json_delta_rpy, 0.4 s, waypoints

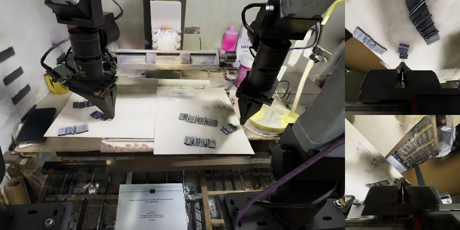R 236 -243 25, 16 -6 -99, -63 -77 -6, 0. L 270 98 24, -1 4 -100, 90 -43 -2, 0. Camera -162 -10 347, 79 -10 -61, -9 -100 4

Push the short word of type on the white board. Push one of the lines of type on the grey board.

{"right": {"position": {"x": -5.2, "y": 3.0, "z": -6.4}, "rotation": {"roll": 1.1, "pitch": 0.9, "yaw": 0.6}}, "left": {"position": {"x": 1.5, "y": -1.1, "z": -6.1}, "rotation": {"roll": 0.0, "pitch": -0.1, "yaw": -0.5}}}
